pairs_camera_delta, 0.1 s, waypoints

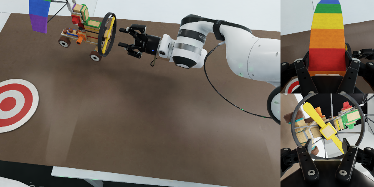R -80 -230 909, -96 -27 11, 13 -72 -68, 64. L -245 -407 683, 15 0 99, 96 24 -15, 75. Camera 859, -1 -49 -87

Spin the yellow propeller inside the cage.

R: position x=+13 y=+11 z=-12 rotation rx=+0.4 ry=+0.9 rz=-1.0 grip=+1 | L: position x=-10 y=+4 z=-2 rotation rx=+0.1 ry=+0.1 rz=-0.1 grip=-40
